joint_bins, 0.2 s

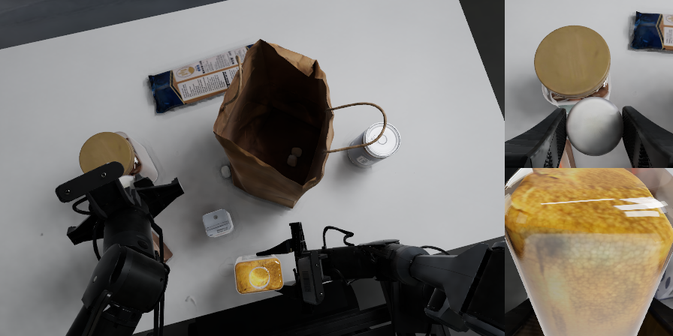R joints 63 105 -10 -36 -65 0, 118 -1 86, 12 91 -39, 99 -13 0, 52. L joints -43 80 -66 34 63 -61, 312 183 229, 58 17 -80, 20 -98 -6, 40. Camera 204 15 791, 16 -6 -99, -25 -97 2

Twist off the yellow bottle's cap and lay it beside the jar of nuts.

129 128 129 131 127 126 101 146 133 127 129 122 128 73
